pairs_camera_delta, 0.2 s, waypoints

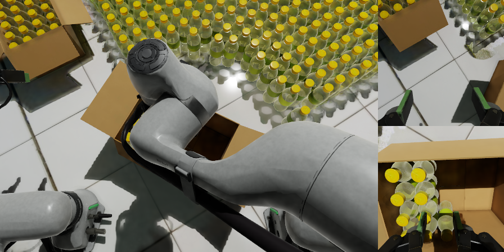R -62 -35 717, 1 23 97, 87 47 -12, 45. L -470 -125 630, 6 -17 98, 100 -3 -6, 90. Camera 925, -3 -28 -96

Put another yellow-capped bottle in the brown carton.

R: position x=+72 y=-115 z=+38 rotation rx=-3.2 ry=+0.3 rz=-1.6 grip=+1
